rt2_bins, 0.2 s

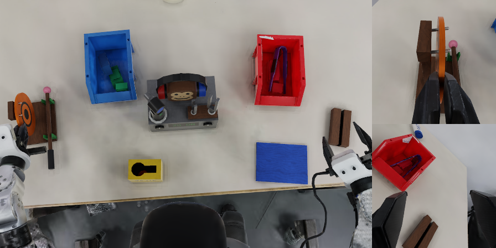R 259 -329 182, 95 17 -26, 30 -74 60, 62. L 308 379 106, 86 12 -49, 14 -99 0, 5. Camera 89 -1 922, 26 0 -97, -2 -100 0

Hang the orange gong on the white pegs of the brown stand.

0 128 128 128 128 128 128 61 128 130 127 128 128 128 255
